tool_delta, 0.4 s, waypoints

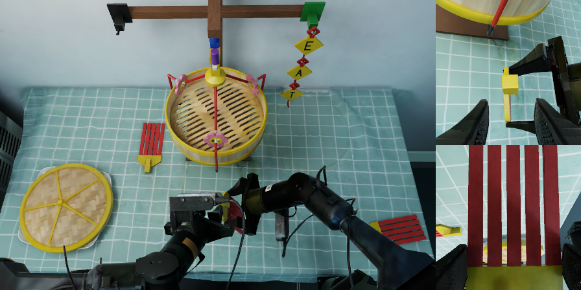R 23 794 191, -67 75 0, -10 -8 -99, 70. L -26 697 159, 31 71 64, 94 -34 -8, 34. Camera 949, -1 91 41, 100 1 0

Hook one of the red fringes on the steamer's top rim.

R491511498497495510489 L500500501500500500500
